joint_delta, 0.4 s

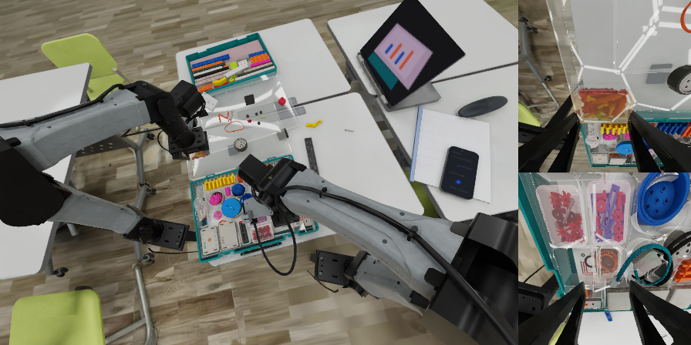R joints 60 90 59 -59 0 -55, 132 -86 66, 0 -1 -100, 91 42 -1, 59. L joints -22 94 68 -65 0 -46, 261 206 88, -2 0 -100, 42 -91 -1, 64. Camera 32 -94 618, 34 15 -93, 18 -98 -10

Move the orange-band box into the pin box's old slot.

R495498496500499488499 L500500500500500500459
